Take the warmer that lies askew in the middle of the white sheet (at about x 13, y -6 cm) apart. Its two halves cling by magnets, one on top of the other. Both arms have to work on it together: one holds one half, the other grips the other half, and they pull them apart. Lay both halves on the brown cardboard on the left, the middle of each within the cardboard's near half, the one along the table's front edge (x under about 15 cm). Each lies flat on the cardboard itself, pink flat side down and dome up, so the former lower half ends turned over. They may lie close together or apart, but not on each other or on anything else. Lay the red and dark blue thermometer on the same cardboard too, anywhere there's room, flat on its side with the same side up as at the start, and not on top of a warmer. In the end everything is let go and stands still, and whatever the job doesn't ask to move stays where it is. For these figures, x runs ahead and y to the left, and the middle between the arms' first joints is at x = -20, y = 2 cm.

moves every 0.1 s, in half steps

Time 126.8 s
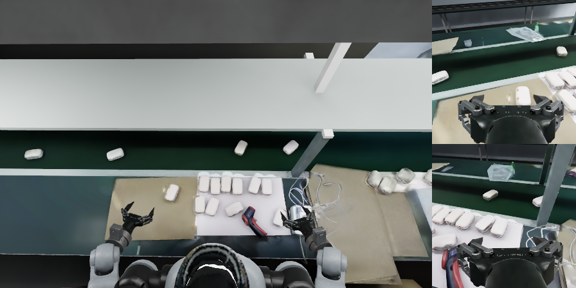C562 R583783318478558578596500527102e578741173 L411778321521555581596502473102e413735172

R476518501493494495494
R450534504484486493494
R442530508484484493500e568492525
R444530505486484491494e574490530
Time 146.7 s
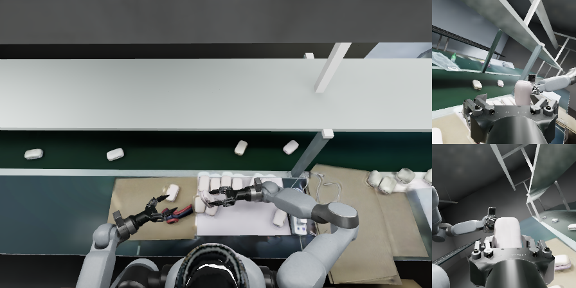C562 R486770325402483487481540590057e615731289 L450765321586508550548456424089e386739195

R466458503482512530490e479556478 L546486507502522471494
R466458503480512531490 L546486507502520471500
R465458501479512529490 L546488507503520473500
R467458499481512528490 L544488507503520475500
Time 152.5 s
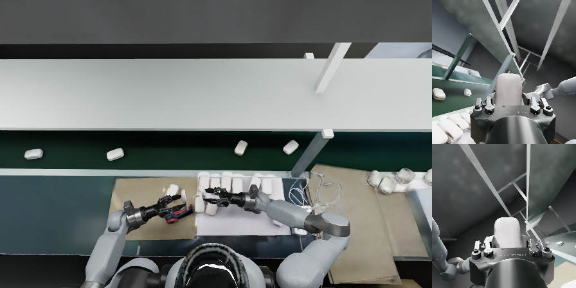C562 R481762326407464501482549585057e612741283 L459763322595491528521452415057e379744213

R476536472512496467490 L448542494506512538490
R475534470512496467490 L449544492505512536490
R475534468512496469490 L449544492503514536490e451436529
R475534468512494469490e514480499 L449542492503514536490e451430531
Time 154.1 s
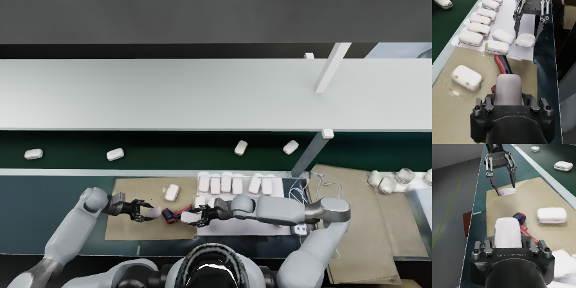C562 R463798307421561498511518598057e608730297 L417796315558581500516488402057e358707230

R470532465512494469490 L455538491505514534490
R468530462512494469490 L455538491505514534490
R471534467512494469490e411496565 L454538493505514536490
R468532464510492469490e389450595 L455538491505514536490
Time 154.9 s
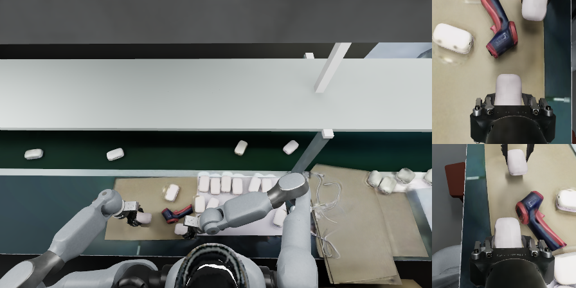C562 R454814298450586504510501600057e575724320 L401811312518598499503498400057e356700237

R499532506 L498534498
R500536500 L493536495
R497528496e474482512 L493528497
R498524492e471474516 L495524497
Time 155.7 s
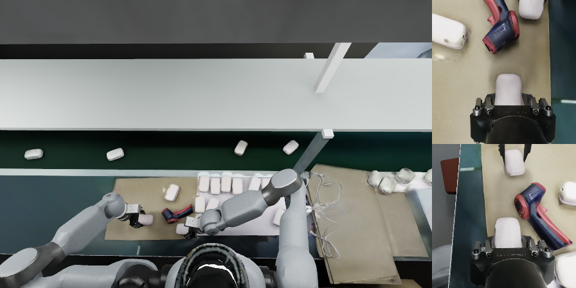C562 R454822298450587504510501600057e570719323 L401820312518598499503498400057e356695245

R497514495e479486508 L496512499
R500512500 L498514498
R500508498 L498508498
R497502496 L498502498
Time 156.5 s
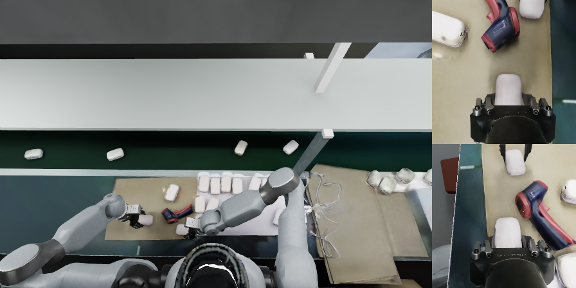C562 R454824298450587504510501600057e567718324 L400822311518598499503498400057e356693248

hold
hold
hold
hold
R500500500500500500516 L500500500500500500516
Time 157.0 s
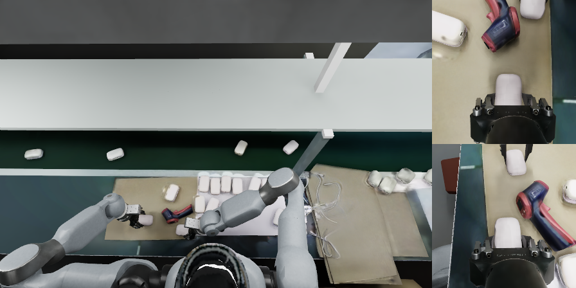C562 R454824298450587504509501600057e567718324 L400822311518598499503498400057e356693248

R500500500500500500516 L500500500500500500516
R500500500500500500514 L500500500500500500514
R500500500502500500505 L500500500500500500505
hold
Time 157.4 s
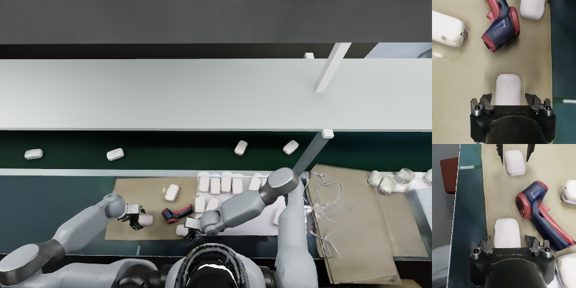C562 R454824298450587505510500600072e568718324 L400822311518598499503498400072e356694246

hold
hold
R523460495 L492456500
R546422495 L484410499
R555400499 L492388512
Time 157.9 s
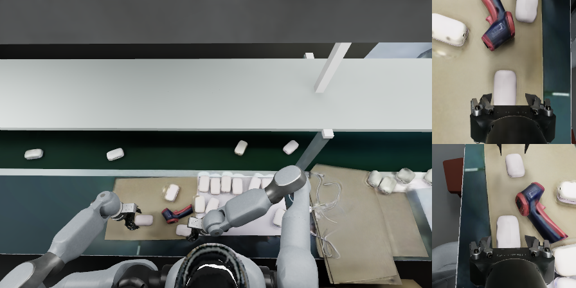C562 R459817297451587504509500600072e572714324 L397814310517598497503496400072e356701236

R555400499 L490388512
R533438499e533438499 L496434509
R509476502e503466504 L502478508
hold
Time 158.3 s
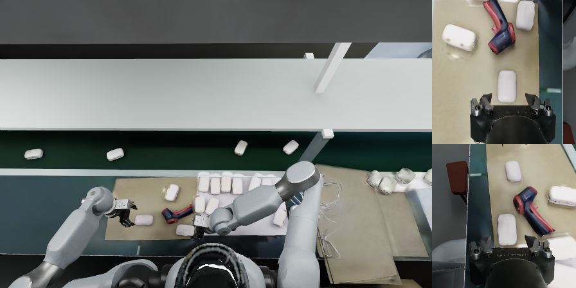C562 R466805296450587505509500600072e580703324 L396800311518598499503498400072e358706227

hold
hold
hold
hold
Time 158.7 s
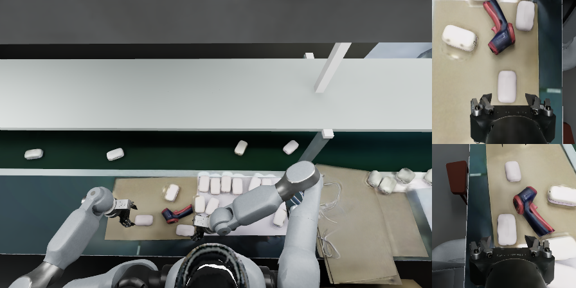C562 R466805297450587505509500600072e580703324 L396800311518598499503498400072e358706227

hold
hold
hold
hold
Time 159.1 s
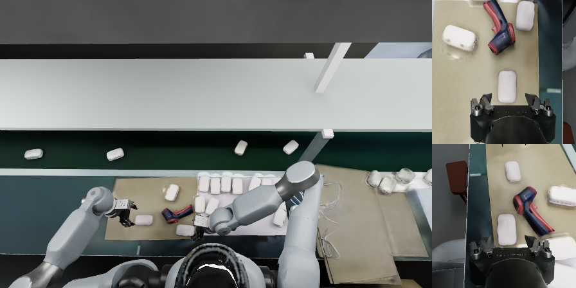C562 R466805297450587505509500600072e580703324 L396800311518598499503498400072e358706227

hold
hold
hold
hold
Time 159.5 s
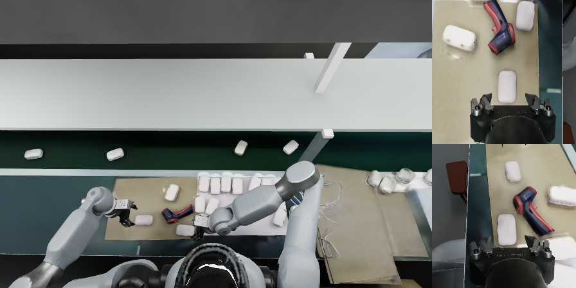C562 R466805297450587505509500600072e580703324 L396800311518598499503498400072e358706227

done
